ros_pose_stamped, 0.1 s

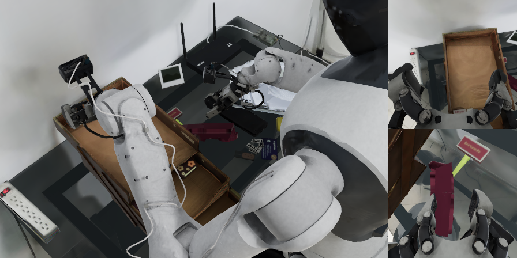R 481 -130 81, 42 63 -65, 61 -73 -31, 61. L 558 243 358, 79 -12 -60, -16 -99 -1, 120. Camera -110 595 1137, 42 -47 -78, -74 -67 0
right_pose: {position: {x: 0.4811, y: -0.1295, z: 0.0814}, orientation: {x: -0.874, y: -0.249, z: -0.319, w: 0.269}}
right_gripper: {position: 0.0611}
left_pose: {position: {x: 0.5580, y: 0.2428, z: 0.3579}, orientation: {x: 0.891, y: -0.075, z: 0.447, w: 0.032}}
left_gripper: {position: 0.1202}

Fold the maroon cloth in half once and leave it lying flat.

right_pose: {position: {x: 0.4703, y: -0.1192, z: 0.0873}, orientation: {x: -0.868, y: -0.281, z: -0.348, w: 0.214}}
right_gripper: {position: 0.0622}
